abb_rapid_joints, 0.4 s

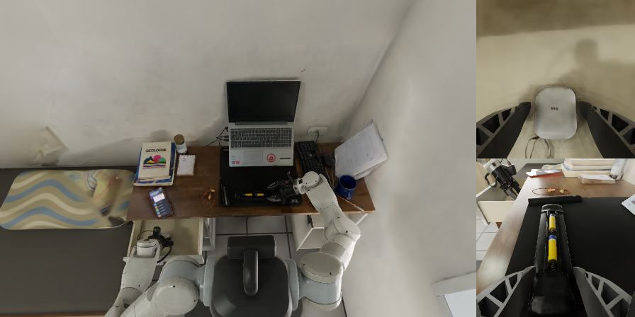R joints -43 -54 32 -47 30 -13 71, 476 -130 17, 3 85 -53, 100 -4 -1, 47. L joints 124 -43 -96 -94 -41 31 -5, 300 418 -111, 51 -5 -86, -9 -100 0, 58. Camera -123 35 1239, 56 -1 -83, -2 -100 0
T_ROB_R: MoveAbsJ [-42.9,-53.7,32.1,-47.5,29.6,-13.5,70.6], vmax, fine, tool0;
T_ROB_R: g_MoveTo 47.0;
T_ROB_L: MoveAbsJ [123.8,-43.2,-96.0,-94.5,-41.1,31.4,-5.4], vmax, fine, tool0;
T_ROB_L: g_MoveTo 58.4;

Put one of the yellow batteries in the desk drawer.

T_ROB_R: g_MoveTo 25.3;
T_ROB_L: MoveAbsJ [124.8,-43.0,-97.5,-96.1,-41.9,32.7,-4.9], vmax, fine, tool0;
T_ROB_L: g_MoveTo 60.3;
